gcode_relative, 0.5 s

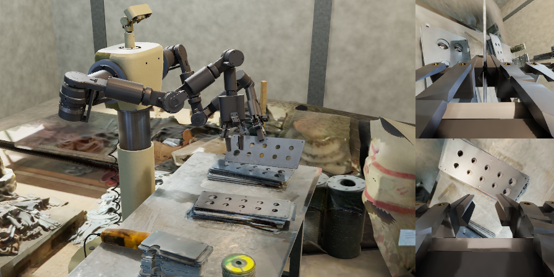R 466 -59 249, 13 -12 -98, -84 -55 -4, 35. L 498 249 181, 40 -75 -52, -23 -63 74, 4. Camera 948 -1674 900, -32 88 -34, 94 34 0

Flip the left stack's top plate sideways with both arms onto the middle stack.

T1 G91 G1 X0.0 Y0.0 Z0.0 A0.0 B0.0 C0.0 S35.0
T2 G91 G1 X0.5 Y-52.9 Z8.0 A4.3 B-0.5 C-7.4 S0.0
